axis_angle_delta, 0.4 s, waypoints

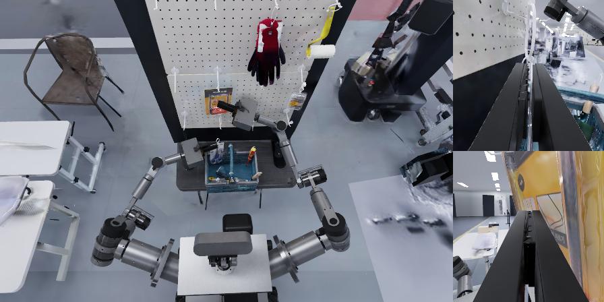R 596 -7 539, 29 93 21, 95 -30 1, 0. L 520 32 300, 29 -96 3, -96 -29 2, 3. Camera -119 -9 1399, 48 -2 -88, -4 -100 0

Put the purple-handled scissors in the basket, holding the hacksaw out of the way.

right position: -0.4 0.2 -0.2; rotation: 0.85 -0.01 -0.52 0.6
left position: 1.2 -0.1 -5.1; rotation: 0.02 0.66 -0.76 5.3; gripper: 0.0
